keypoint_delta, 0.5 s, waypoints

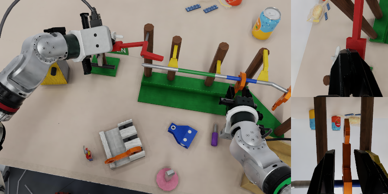R 219 528 297, 16 35 92, -99 0 17, 25. L -80 463 384, 65 53 54, 16 60 -78, 0. Camera 662, 0 89 46, 100 0 0

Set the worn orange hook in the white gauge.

R499499501476499504525499495 L500500500500500500500500500
